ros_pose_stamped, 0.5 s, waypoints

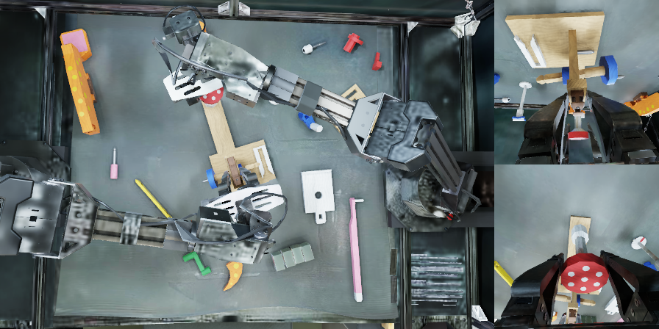R 201 48 128, 2 2 -100, 43 -90 -1, 47. L 28 -8 114, 49 13 -86, -30 95 -2, 22. Camera 10 10 846, 5 -6 -100, 1 -100 6
right_pose: {position: {x: 0.2015, y: 0.0483, z: 0.1285}, orientation: {x: -0.975, y: -0.220, z: -0.013, w: 0.010}}
right_gripper: {position: 0.0468}
left_pose: {position: {x: 0.0284, y: -0.0078, z: 0.1136}, orientation: {x: -0.148, y: 0.954, z: 0.030, w: 0.259}}
left_gripper: {position: 0.0219}

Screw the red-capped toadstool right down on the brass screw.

right_pose: {position: {x: 0.1990, y: 0.0488, z: 0.1159}, orientation: {x: -0.967, y: 0.256, z: -0.001, w: 0.005}}
right_gripper: {position: 0.0427}
left_pose: {position: {x: 0.0305, y: -0.0063, z: 0.1068}, orientation: {x: -0.149, y: 0.954, z: 0.041, w: 0.256}}
left_gripper: {position: 0.0000}
